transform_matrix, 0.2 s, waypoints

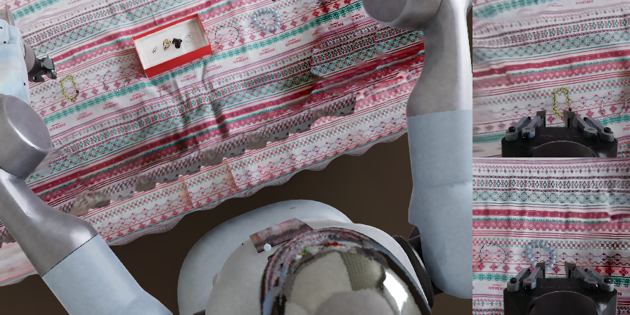R 630 -249 127, 10 1 -99, 0 -100 -1, 30. L 635 344 126, 11 -1 -99, -14 -99 -1, 27. Camera 125 58 1307, 14 -5 -99, -36 -93 0
right matrix: 0.995 0.000 0.103 0.630 -0.001 -1.000 0.009 -0.249 0.103 -0.009 -0.995 0.127; gripper: 0.030
left matrix: 0.985 -0.139 0.106 0.635 -0.139 -0.990 -0.010 0.344 0.107 -0.005 -0.994 0.126; gripper: 0.027

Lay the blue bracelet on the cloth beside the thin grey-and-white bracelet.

done
